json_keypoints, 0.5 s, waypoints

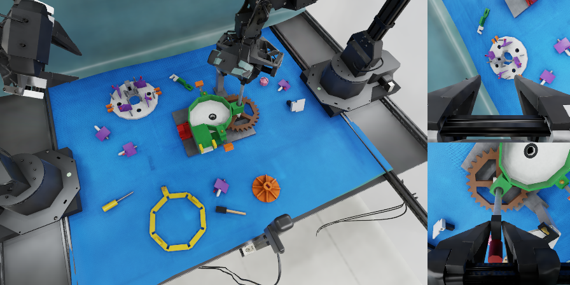R 36 -117 170, -2 -1 -100, 78 63 -2, 12. L 88 243 299, 22 -54 -81, -72 47 -51, 40. Camera -331 135 646, 42 -20 -89, -39 -92 2
{"right": {"points": [38.0, -115.5, 289.8, 23.5, -127.2, 170.2, 48.0, -107.3, 169.5]}, "left": {"points": [61.8, 307.8, 395.8, 66.5, 256.6, 283.3, 109.5, 228.5, 313.8]}}

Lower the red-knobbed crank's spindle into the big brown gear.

{"right": {"points": [36.9, -114.9, 272.7, 27.2, -122.9, 153.0, 42.7, -110.3, 152.5]}, "left": {"points": [61.8, 307.8, 395.8, 66.3, 256.8, 283.1, 109.8, 228.3, 314.0]}}
